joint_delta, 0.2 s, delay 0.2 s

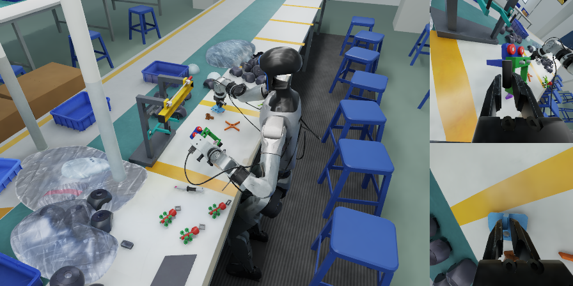R joints -67 -22 -82 54 24 12 -66, 330 -379 32, 9 -33 -94, -86 45 -24, 11. L joints -3 52 13 -31 -92 54 -1, 265 102 137, 60 -72 -36, -47 -67 57, 14. Camera -34 966 893, 22 -75 -63, -96 -28 0

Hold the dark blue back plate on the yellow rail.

R502502499500500502499489 L417277292514977209366486
